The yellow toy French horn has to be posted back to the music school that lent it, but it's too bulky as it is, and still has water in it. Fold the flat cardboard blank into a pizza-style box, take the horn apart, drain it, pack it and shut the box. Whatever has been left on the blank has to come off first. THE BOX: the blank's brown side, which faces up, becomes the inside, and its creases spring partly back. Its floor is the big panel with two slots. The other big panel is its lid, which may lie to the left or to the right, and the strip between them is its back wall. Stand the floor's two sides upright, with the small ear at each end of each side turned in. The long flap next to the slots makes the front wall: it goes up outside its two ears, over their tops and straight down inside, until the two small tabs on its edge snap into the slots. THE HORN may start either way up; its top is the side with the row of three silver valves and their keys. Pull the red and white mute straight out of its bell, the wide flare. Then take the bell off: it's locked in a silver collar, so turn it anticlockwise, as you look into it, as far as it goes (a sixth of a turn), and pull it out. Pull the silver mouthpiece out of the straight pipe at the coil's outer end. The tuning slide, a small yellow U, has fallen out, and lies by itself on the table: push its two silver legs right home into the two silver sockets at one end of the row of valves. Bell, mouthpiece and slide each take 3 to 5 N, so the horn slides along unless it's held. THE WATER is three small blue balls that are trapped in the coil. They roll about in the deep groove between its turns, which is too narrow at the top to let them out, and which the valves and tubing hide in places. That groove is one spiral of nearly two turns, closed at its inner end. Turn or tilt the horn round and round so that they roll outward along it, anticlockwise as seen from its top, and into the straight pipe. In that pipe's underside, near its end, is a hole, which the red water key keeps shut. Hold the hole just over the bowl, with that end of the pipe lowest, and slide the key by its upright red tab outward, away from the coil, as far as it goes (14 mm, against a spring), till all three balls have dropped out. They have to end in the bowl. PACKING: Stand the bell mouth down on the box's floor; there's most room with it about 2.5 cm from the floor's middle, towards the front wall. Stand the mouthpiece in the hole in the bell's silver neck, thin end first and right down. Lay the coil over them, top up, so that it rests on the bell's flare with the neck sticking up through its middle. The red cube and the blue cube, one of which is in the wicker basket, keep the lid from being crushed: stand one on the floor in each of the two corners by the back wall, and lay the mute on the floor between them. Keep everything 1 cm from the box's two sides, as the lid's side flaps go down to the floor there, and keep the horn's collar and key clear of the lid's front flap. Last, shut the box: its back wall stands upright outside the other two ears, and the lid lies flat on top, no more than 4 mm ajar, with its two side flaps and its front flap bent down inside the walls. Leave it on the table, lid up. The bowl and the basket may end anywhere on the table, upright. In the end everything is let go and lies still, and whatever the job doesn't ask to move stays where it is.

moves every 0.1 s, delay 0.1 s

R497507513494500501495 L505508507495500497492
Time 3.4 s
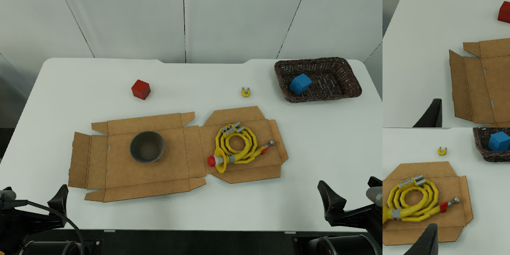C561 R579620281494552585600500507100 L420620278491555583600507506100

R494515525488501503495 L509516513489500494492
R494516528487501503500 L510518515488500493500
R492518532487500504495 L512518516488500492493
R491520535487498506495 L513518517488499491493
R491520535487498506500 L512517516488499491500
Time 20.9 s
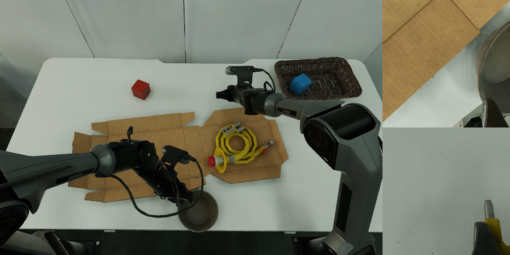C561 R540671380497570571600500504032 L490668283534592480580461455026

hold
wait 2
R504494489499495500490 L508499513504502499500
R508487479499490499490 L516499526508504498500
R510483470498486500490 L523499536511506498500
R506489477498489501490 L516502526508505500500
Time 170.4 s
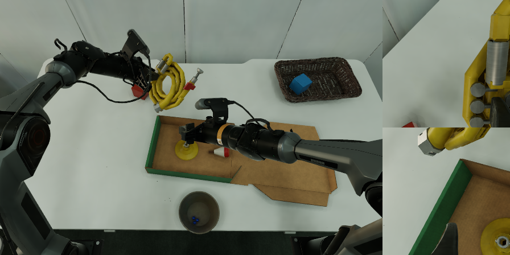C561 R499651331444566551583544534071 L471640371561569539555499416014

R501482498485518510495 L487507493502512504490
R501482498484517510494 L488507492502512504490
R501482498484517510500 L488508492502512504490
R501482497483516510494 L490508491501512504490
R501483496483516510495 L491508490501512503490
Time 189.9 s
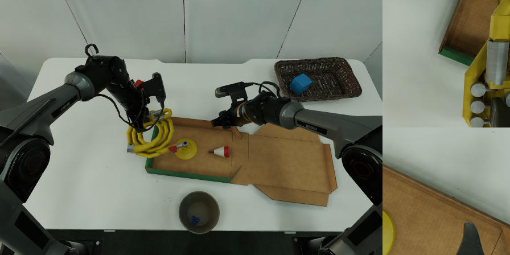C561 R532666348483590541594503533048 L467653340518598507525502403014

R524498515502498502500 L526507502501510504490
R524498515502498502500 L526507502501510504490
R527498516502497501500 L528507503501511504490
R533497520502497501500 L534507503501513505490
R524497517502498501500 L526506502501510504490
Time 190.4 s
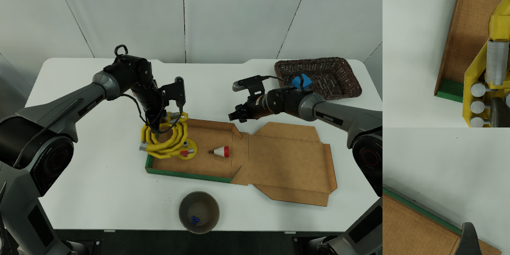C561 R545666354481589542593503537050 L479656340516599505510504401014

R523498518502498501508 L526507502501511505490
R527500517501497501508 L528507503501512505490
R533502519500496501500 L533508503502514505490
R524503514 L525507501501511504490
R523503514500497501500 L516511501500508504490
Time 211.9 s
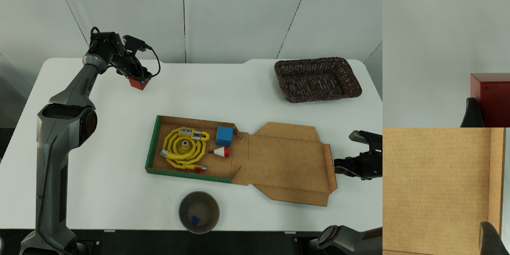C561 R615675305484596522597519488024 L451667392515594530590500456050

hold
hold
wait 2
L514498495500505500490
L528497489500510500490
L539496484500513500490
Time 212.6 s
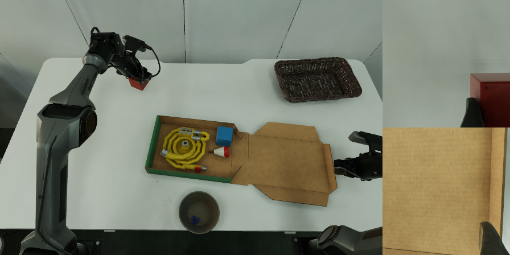C561 R614676304483596521597519487024 L451667391515594529589500455050

L535495487500511500490
L537495486500511499490
L538495483500512499490
L541495480500513499490
L534495484500511499490
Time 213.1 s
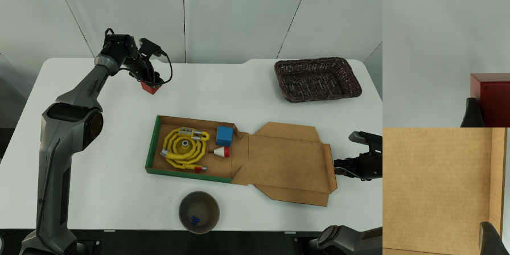C561 R614676304483596521597519487024 L464666385518595526581501441050

L535495482500511498490
L535495480500512498490
L539495476500513499490
L533496481500511499490
L533496479500511499490
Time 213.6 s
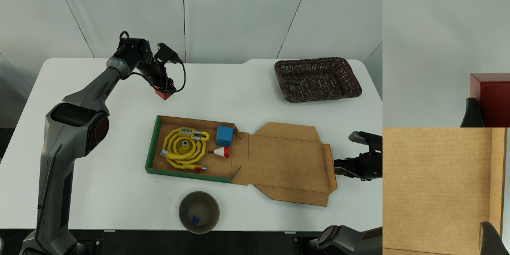C561 R614676304483596521597519487024 L477665378522595523571501429050

L533495476500512498490
L537495472500513498490
L530496478500511498490
L530496476500511499490
L530497473500512499490
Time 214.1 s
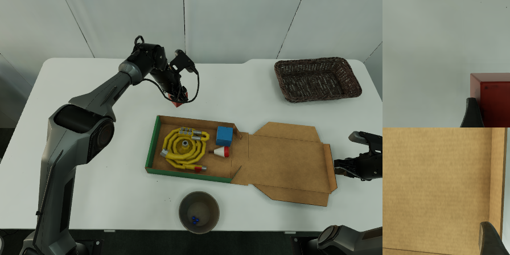C561 R614676304483596521597519487024 L489663369525595520559501419050

L534497468500514499490
L528497475500511499490
L528497473500511498490
L527497470499511499490
L531498465499513499490
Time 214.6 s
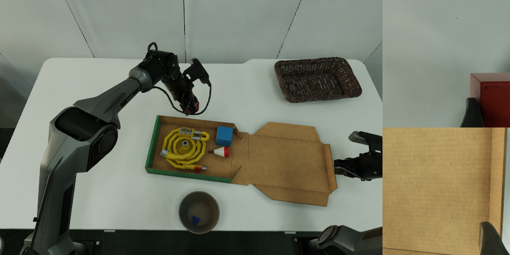C561 R614676304483596521597519487024 L499663360528595516546501411050

L525498473499511499490
L525498470499511499490
L524499467499512499490
L526499462499514499490
L522499470499511499490
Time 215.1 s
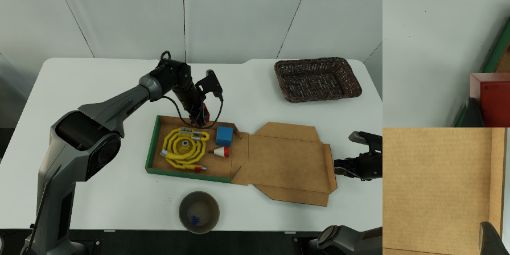C561 R614676304483596521597519487024 L508662348529595511531501405050

L521499468499511499490
L520499465499511499490
L522500459499514499490
L518500467499511499490
L517500466499511499490
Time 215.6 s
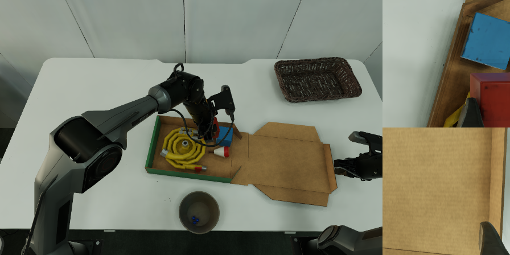C561 R614676304483596521597519487024 L515662335530595505515501401050

L516500463499512499490
L517500457499514499490
L515500466499511499490
L513502465499511499490
L512505462499512499490
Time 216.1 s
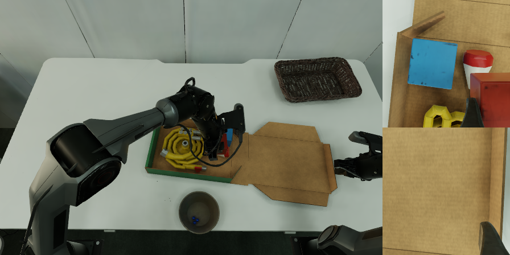C561 R614676304483596521597519487024 L521662322531595500498501400050

L511506463499512500490
L509517473499508500490
L507525484498504499490
L504526492
L503527495
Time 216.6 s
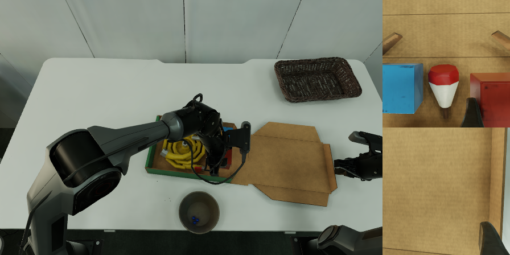C561 R614676304483596521597519487024 L523667312531595497487502401050

L502527495
L502524496
L501521496
L501519496
L501516496
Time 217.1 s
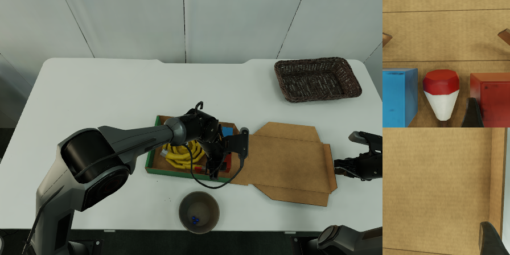C561 R614676304483596521597519487024 L524673312532595497487502401050

L500516495
L500516495
L500516495
L500514495
L500512495
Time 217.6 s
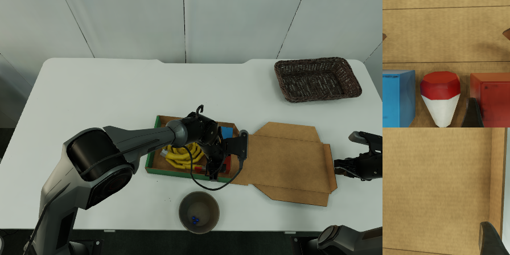C561 R614676304483596521597519487024 L524677312532595497487502401050

L500509495
L499508495
L499508495
L499508495
L500507496
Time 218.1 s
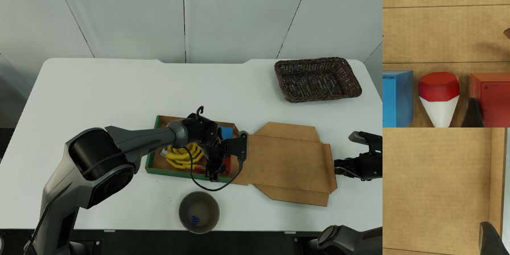C561 R614676304483596521597519487024 L524678312532595497487501401050

L500504497
L500502498
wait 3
L500501500
hold
hold
L500500500500500500514
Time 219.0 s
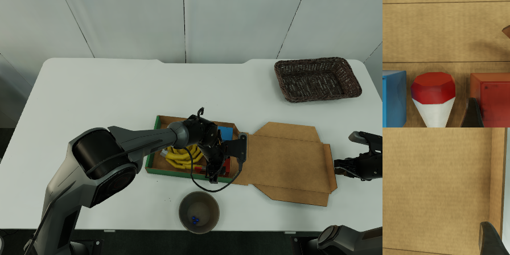C561 R614676304483596521597519487024 L524680311532595495487500401050

L500499500500500500508
L500499500500500500505
hold
hold
hold
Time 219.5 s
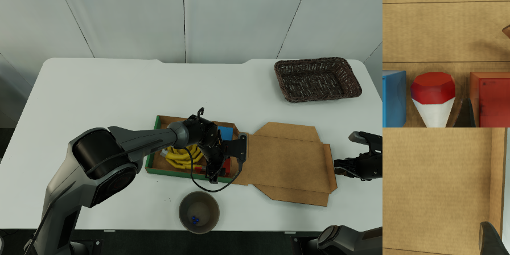C561 R614676304483596521597519487024 L524680311532595495487500401058

hold
L498484500
L495468500
L495455500
L494449502
L509466497501500498500
L523485490501499496500
L531498485500499495500
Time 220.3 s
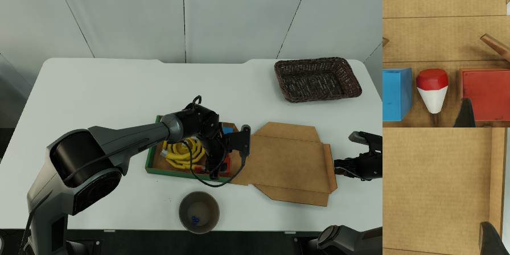C561 R614676304483596521597519487024 L524667309532594494486498401058

L537505482499499494494
L540508482499499493494
L542509482499498492500
L530506489499498494500
L530505489499498494500
